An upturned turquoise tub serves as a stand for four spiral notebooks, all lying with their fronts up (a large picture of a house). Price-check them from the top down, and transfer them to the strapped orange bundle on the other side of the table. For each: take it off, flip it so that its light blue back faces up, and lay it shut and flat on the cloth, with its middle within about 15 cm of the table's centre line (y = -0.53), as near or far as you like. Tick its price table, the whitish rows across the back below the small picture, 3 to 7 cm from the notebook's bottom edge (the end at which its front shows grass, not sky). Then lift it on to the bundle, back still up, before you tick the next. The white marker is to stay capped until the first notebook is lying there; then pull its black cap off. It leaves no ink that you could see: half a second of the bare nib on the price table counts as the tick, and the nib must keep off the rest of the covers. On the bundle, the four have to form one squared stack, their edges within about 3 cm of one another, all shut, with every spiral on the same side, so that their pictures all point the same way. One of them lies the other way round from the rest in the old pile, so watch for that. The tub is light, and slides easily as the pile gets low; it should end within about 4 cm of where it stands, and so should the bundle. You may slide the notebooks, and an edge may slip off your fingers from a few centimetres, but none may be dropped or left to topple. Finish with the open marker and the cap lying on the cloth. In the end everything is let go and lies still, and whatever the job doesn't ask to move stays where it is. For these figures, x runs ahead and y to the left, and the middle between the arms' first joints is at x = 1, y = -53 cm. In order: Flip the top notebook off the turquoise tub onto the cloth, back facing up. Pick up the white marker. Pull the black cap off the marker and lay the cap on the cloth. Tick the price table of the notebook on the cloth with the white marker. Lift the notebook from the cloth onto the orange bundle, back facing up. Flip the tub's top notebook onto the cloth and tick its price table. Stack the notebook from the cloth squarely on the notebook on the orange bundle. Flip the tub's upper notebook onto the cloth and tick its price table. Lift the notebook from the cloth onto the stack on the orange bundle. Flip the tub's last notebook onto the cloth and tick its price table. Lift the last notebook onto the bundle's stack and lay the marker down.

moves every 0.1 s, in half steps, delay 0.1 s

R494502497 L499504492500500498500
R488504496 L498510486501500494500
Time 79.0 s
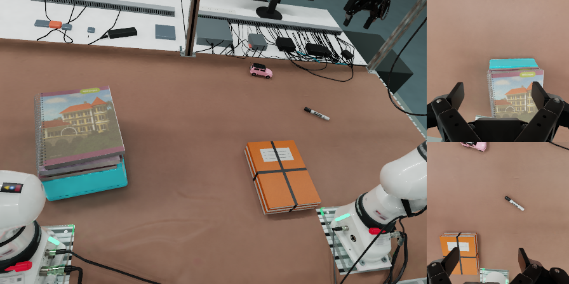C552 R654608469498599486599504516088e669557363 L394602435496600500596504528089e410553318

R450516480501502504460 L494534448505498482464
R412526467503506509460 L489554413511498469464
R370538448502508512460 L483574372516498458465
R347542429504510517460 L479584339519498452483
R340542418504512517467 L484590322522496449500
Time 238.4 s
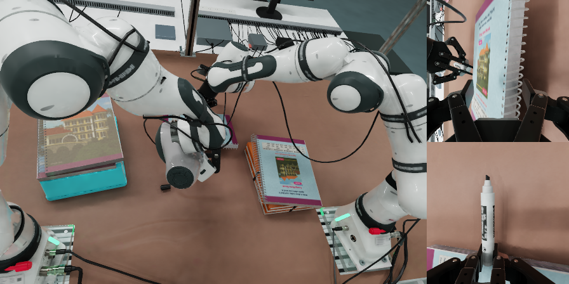C552 R522716449467594499594533502016e617596377 L527703399523555580509581442065e454568324

R509498437491496495490 L514462539549518523500
R509498437491496495490 L515470537545498523500
R509498439491498495490 L515484533539480522500
R509498439490498497490 L511498532532460515500
R509498441490498497490 L514510530529450510500
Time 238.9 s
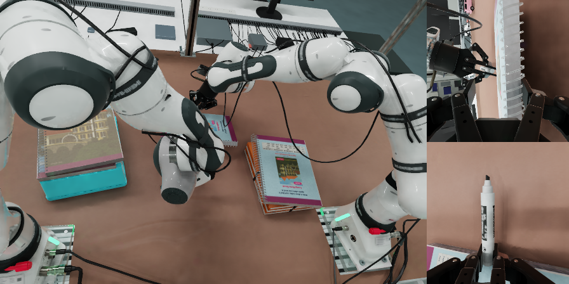C552 R522716448467594498594533502016e617596377 L525697400517535592497593465063e458570322

R511498443490498497490 L522514530521458505500
R511498443490498497490 L524518530516470502500
R511498443490498497490 L524516530510482501500
R510498445492498497490 L520508529506488501500
R510498445492498497490 L518500527504492501460
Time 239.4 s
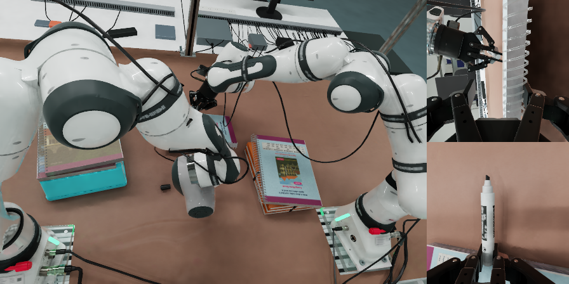C552 R522717448467595498595533502016e617596377 L525699401500528596500596472063e466577322

R510498445492498497490 L519496525504494501460
R510498445492498497490 L517496523504494501460
R510498445492498497490 L517498523504494501460
R510498445492498497490 L515500520504494501473
R510498445492498497490 L513500520504496501476
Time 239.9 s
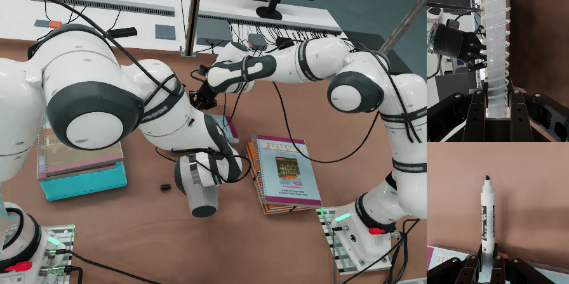C552 R522717448467595498595533502016e617596377 L526699401499528596501596472025e467577322

R510498445492498497490 L513498522504496501477
R510498445492498497490 L513498522504496501477
R510498445492498497490 L513498522
R510498445492498497490 L513498522
R510498445492498497490 L513498522
R510498445492498497490 L513498522
R510498445492498497490 L513498522
R510498445492498497490 L513498522
R510498445492498497490 L513498522
R510498445492498497490 L513498522
R510498445492498497490 L513498522
R510498445492498497490 L513498522
R510498445492498497490 L513498522
R510498445492498497490 L513498522
R509496451492498497490 L513498522
R509494455492498497490 L513498522
R509486479492498497490 L513498522
R508478501492498497490 L513498522
R525458524492498497490 L513492520
R540440546492498497490 L513484520500496500490
R574414558 L512450516492496501490
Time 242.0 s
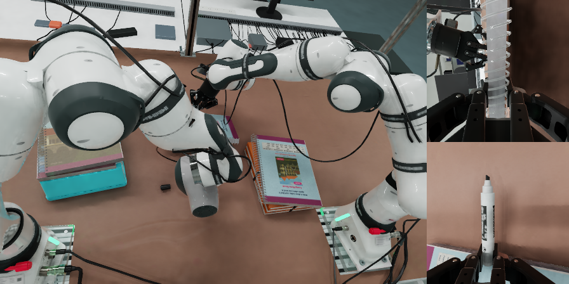C552 R524714450468595495595532501016e619595378 L526699402498528596501596472024e466576322

R608396561 L513414510482498499490
R633382554 L514376504474500498490
R647376542 L512342498468500497490
R655376529 L505320493468502495490
R657378521 L500312486470502496490
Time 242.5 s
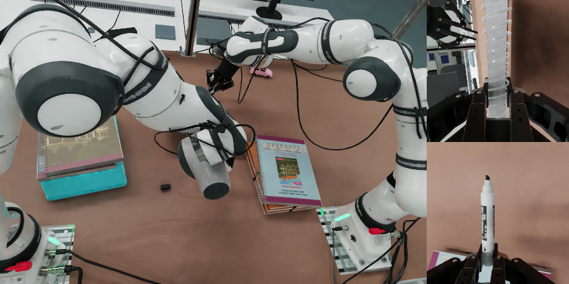C552 R540697463468594494595533501016e627586380 L528689404495543590500590457024e458569321

R659384516499504494490 L497326481472504496490
R660390514497510491490 L495346479476504496490
R666400511496522483490 L499388482484506496490
R671406507493532477490 L502426486492504497490
R675412504492544471490 L506458489499504496490
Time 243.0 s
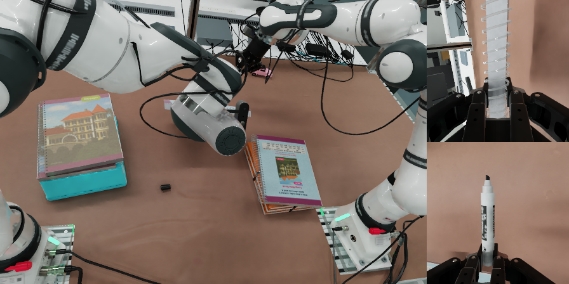C552 R569673471470595494595530493016e641572375 L527662403495559581502581441024e440557312

R676412502491550468490 L510476489
R676412502491552468490 L513480492
R675412504491554468490 L515474496
R671414505491554468490 L516470498501504494490
R667416507491552468490 L516468500
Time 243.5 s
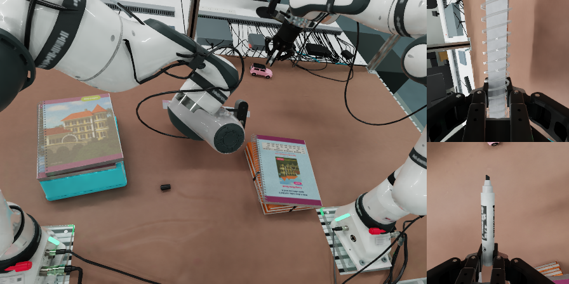C552 R598657474484599493592512463016e650564370 L526663401496560580501580440024e438556311

R632434508494542475490 L512470502
R600450509497532479490 L506478503
R562472507500520484490 L504488503
R538486504500514486490
R526492502502510488490 L500506502
